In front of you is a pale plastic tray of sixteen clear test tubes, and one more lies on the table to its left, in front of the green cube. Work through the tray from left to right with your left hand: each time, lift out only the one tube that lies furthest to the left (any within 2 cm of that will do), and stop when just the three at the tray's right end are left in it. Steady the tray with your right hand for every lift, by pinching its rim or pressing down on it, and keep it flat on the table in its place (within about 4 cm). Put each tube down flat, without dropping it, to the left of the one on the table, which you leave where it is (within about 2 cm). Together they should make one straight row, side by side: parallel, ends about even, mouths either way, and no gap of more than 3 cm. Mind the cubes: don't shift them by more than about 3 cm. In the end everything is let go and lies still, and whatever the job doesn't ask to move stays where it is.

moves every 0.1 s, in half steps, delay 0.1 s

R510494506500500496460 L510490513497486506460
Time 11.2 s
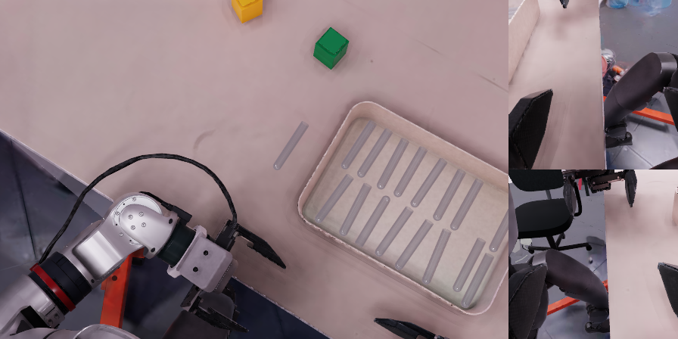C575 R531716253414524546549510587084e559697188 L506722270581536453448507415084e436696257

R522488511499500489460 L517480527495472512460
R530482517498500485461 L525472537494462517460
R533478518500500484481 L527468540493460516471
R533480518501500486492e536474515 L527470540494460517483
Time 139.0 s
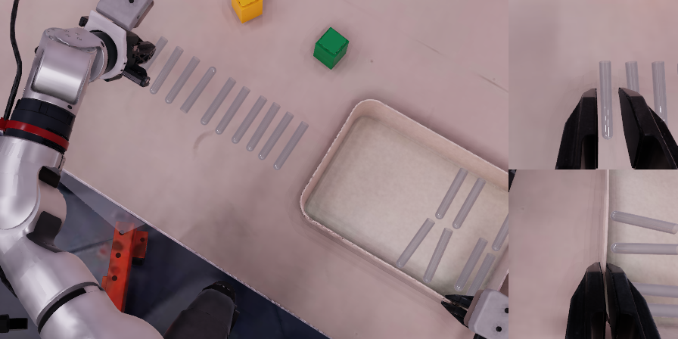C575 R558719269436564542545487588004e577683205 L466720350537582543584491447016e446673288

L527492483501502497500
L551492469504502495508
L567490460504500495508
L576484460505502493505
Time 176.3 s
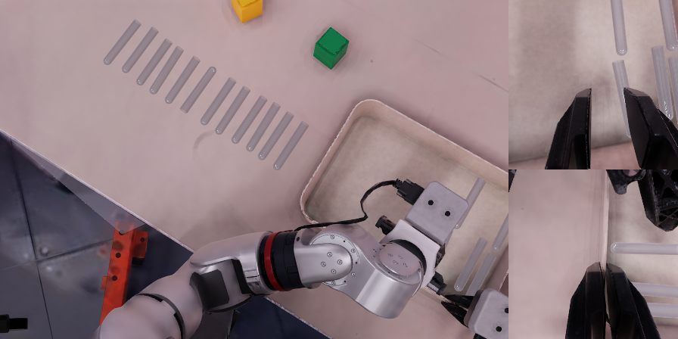C575 R558719269436564542545487588004e577683205 L554720288546581537579482441024e493698275

L515500485
L515500485
L516500484
L515498482
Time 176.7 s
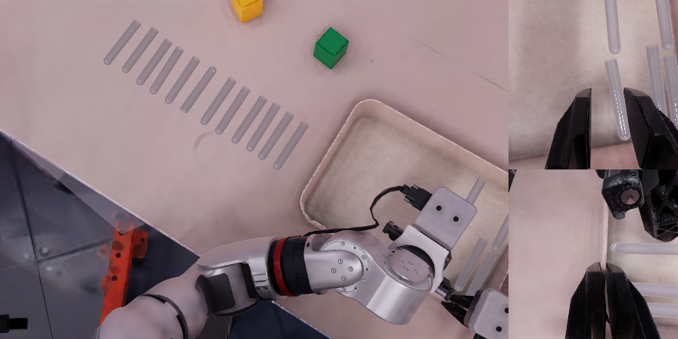C575 R558719269436564542545487588004e577683205 L556721287544581538580483442024e495698274

L509496488
L506496490
L506494490
L506494490
L507494492
L506494490
L506494490
L506496490
L506496490
L506496490
L506496490
L506496490
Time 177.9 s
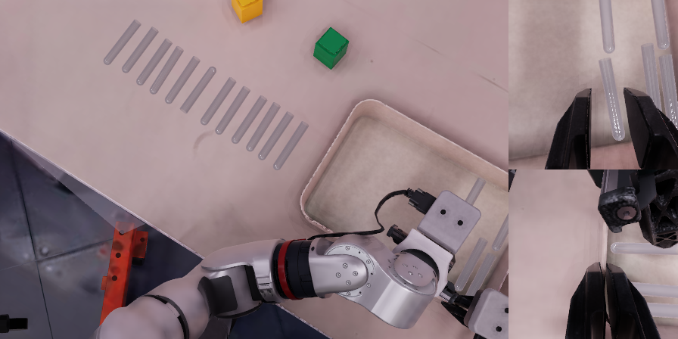C575 R558719269436564542545487588004e577683205 L557721286545581538580483442024e496698273

L505496493
L504496495
L503496496
hold
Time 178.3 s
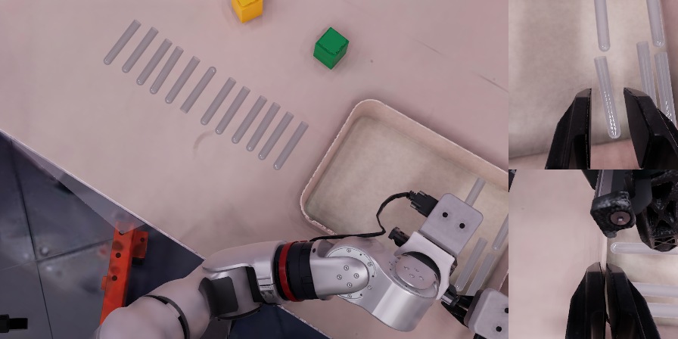C575 R558719269436564542545487588004e577683205 L558721285545581537579482442024e496698273

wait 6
L500514496
L500530491
L501540493
L501540497
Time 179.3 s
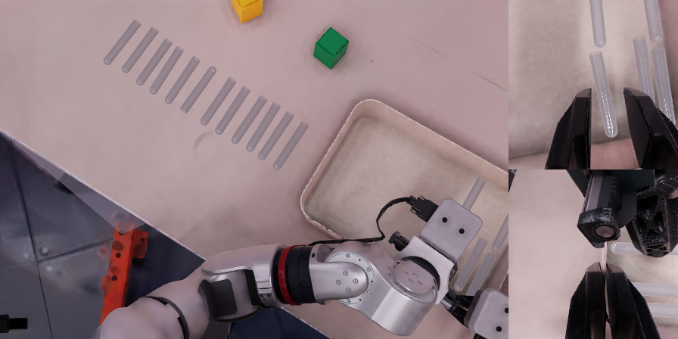C575 R558719269436564542545487588004e577683205 L558723283546581537579482441024e496699272

L498532501
L497526502
L497518502
L495514503
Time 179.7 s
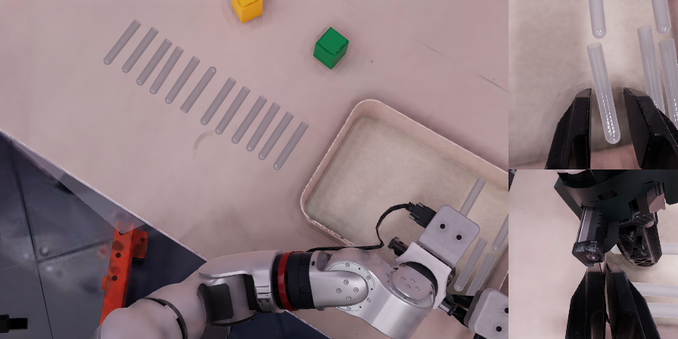C575 R558719269436564542545487588004e577683205 L559726283547580537578481441024e495700271

L492514502498498505476
L492514502498498505476
L494514501497500504488
L494512501497500504489
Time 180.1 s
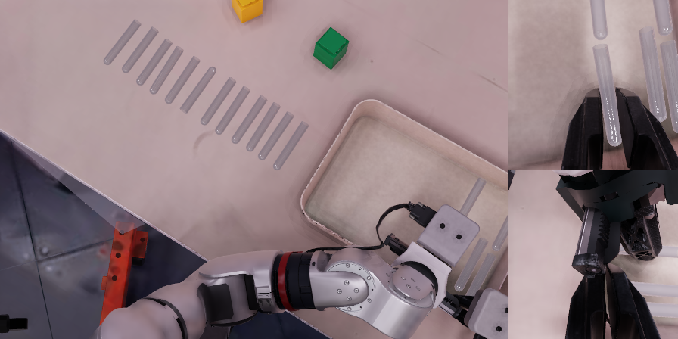C575 R558719269436564542546488588004e577683205 L559727283547580538579482441012e495700271

L494512501497500504489
L494512501498498505489
L489476504
L486440508
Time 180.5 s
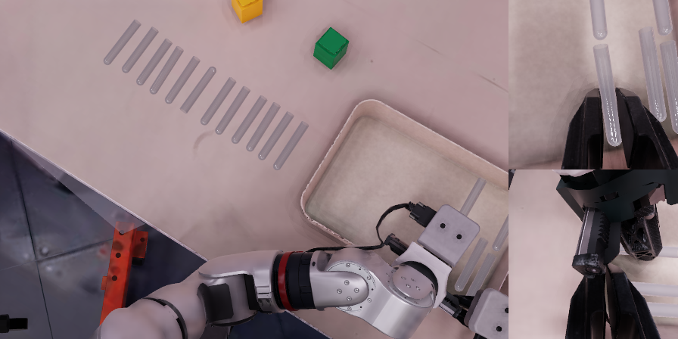C575 R558719269436564542546488588004e577683205 L559727283547580537578481441012e495700271

L490440503
L496462500
L484488509497502499490
L477492520501504497490
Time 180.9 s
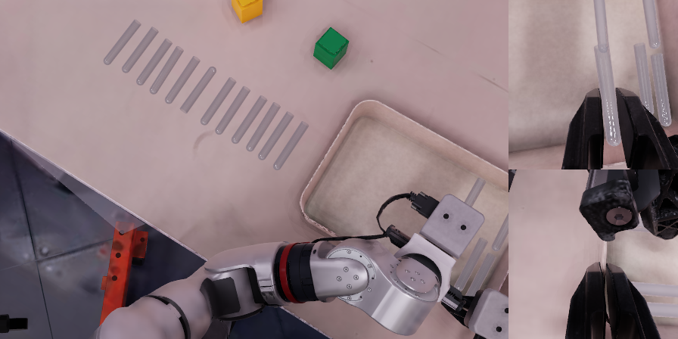C575 R558719269436564542545488588004e577683205 L557718285545581538580484442012e496698273

L460492536502504495490
L448494547502506495490
L447492548501506493490
L447490548501508493490
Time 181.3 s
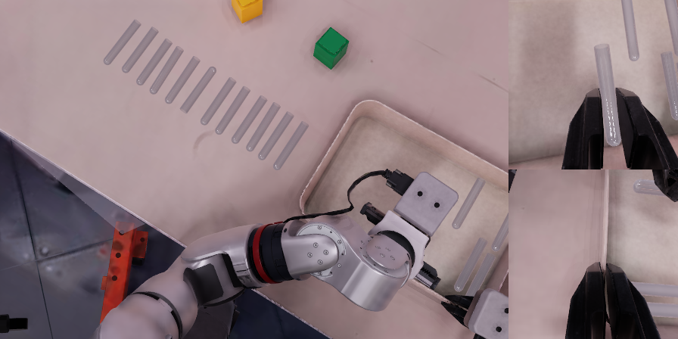C575 R558719269436564542545487588004e577683205 L550717292547579540578484440012e490698277

L445488549501508493490
L445488549502508492490
L445488549501506493490
L443488550501506493490
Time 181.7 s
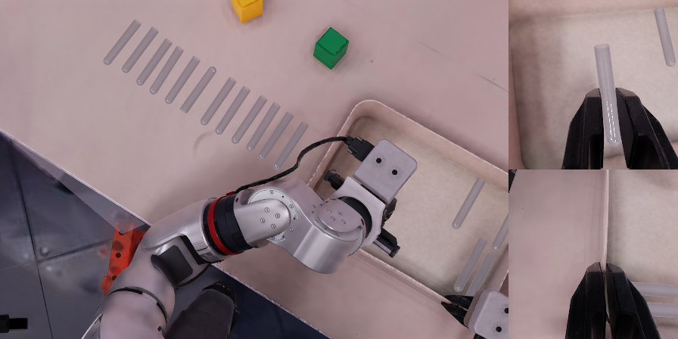C575 R558719269436564542545487588004e577683205 L541715300551576539575482437011e480698282

L443490550501504493490
L440492549502504495490
L439494550
L437496551502500499490
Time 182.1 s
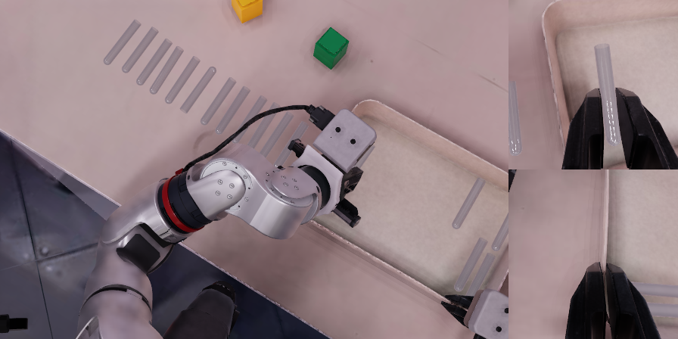C575 R558719269436564542545487588004e577683205 L530714309555574539572481433011e469696285

L434498550504498503490
L427502554503496505490
L426502552503494505490
L423504552502492508490
